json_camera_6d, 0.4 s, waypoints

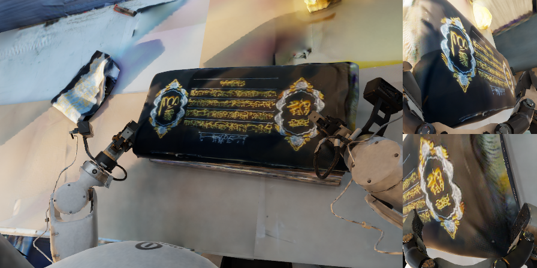R 298 -12 607, 9 -33 94, 84 53 11, 120. L -185 -22 762, 58 -76 28, 25 -16 -96, 120. Camera 754, -33 -38 -86
{"right": {"position": [0.298, -0.012, 0.607], "rotation": [0.533, -0.782, -0.322, 0.842, 0.529, 0.109], "gripper": 0.120}, "left": {"position": [-0.185, -0.022, 0.762], "rotation": [-0.775, -0.626, -0.092, 0.246, -0.164, -0.955], "gripper": 0.120}}

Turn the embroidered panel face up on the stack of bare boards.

{"right": {"position": [0.287, -0.004, 0.612], "rotation": [0.528, -0.797, -0.293, 0.847, 0.518, 0.119], "gripper": 0.120}, "left": {"position": [-0.174, -0.018, 0.763], "rotation": [-0.761, -0.645, -0.074, 0.234, -0.166, -0.958], "gripper": 0.120}}
